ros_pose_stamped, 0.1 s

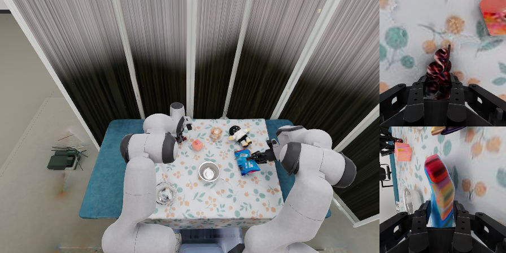R 519 -273 59, -2 82 -58, 2 -58 -82, 35. L 675 190 19, -1 -1 -100, -93 -36 1, 29. Camera -102 68 1150, 62 4 -78, 7 -100 1
right_pose: {position: {x: 0.5187, y: -0.2728, z: 0.0588}, orientation: {x: -0.888, y: -0.017, z: 0.005, w: 0.459}}
right_gripper: {position: 0.0350}
left_pose: {position: {x: 0.6754, y: 0.1902, z: 0.0190}, orientation: {x: 0.823, y: -0.568, z: -0.004, w: 0.006}}
left_gripper: {position: 0.0291}

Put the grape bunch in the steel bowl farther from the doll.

right_pose: {position: {x: 0.5215, y: -0.2786, z: 0.0429}, orientation: {x: -0.891, y: -0.023, z: 0.013, w: 0.454}}
right_gripper: {position: 0.0002}
left_pose: {position: {x: 0.6794, y: 0.1904, z: 0.0152}, orientation: {x: 0.821, y: -0.571, z: 0.000, w: 0.003}}
left_gripper: {position: 0.0225}
